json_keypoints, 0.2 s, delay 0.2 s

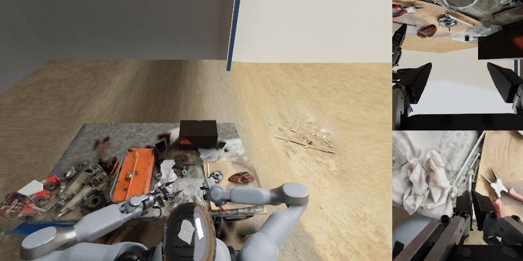R 400 -88 122, 35 11 -93, 32 -95 1, 8. L 417 113 228, 61 -67 -42, 74 67 0, 79. Camera -95 -19 1244, 71 1 -71, 1 -100 0
{"right": {"points": [358.0, -101.6, 233.7, 395.9, -75.0, 122.1, 404.8, -101.2, 122.3]}, "left": {"points": [343.6, 193.1, 278.5, 453.3, 145.7, 227.8, 380.2, 79.4, 227.7]}}

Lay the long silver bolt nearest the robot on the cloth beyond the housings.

{"right": {"points": [360.1, -109.4, 237.7, 399.5, -89.1, 125.7, 405.6, -108.1, 126.2]}, "left": {"points": [343.6, 193.0, 278.5, 453.2, 145.9, 227.4, 380.2, 79.5, 227.4]}}
